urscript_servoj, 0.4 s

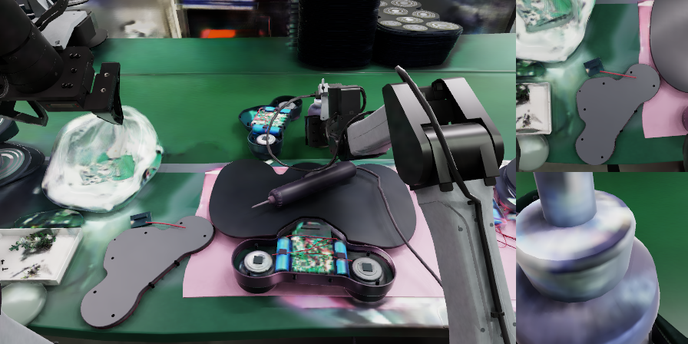R joints 11 140 93 22 1 1, 642 -101 51, 90 15 -42, 16 -99 0, 59. L joints 12 78 98 -84 6 11, 280 263 301, 46 0 -89, 0 -100 0, 98. Camera -116 13 541, 76 4 -64, 3 -100 -3
servoj([0.1849, 2.4357, 1.6193, 0.3857, 0.0235, 0.0145]) # right
rq_move(102) # right
servoj([0.2153, 1.3609, 1.7190, -1.4634, 0.1029, 0.1915]) # left
rq_move(0) # left

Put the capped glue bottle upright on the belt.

servoj([0.1862, 2.4504, 1.6426, 0.3942, 0.0432, 0.0243]) # right
rq_move(146) # right
